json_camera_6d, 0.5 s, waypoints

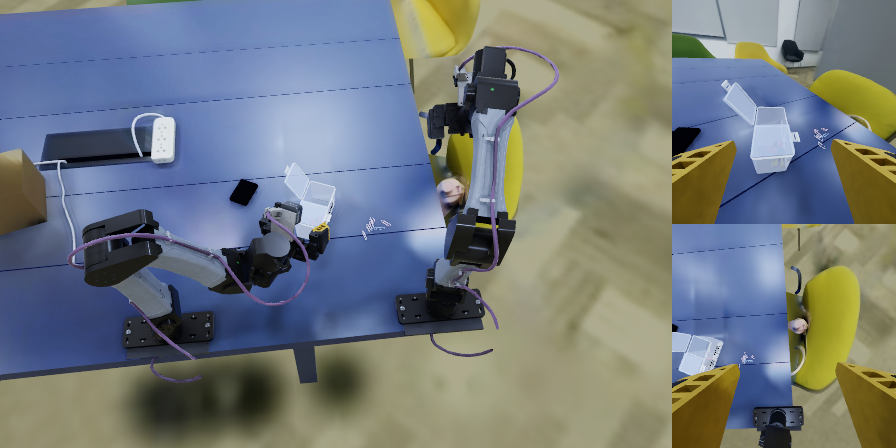R 261 -202 1161, -4 5 100, 100 -5 5, 93. L -74 -8 1239, 44 -62 65, 90 29 -33, 92. Camera 1196, 0 -52 -86
{"right": {"position": [0.261, -0.202, 1.161], "rotation": [-0.051, -0.998, 0.043, 0.998, -0.049, 0.047], "gripper": 0.093}, "left": {"position": [-0.074, -0.008, 1.239], "rotation": [-0.024, -0.729, -0.684, 0.898, 0.285, -0.335], "gripper": 0.092}}

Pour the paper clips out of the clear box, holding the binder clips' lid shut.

{"right": {"position": [0.261, -0.202, 1.161], "rotation": [-0.051, -0.998, 0.043, 0.998, -0.049, 0.046], "gripper": 0.093}, "left": {"position": [-0.075, -0.003, 1.228], "rotation": [-0.027, -0.724, -0.689, 0.891, 0.296, -0.345], "gripper": 0.093}}
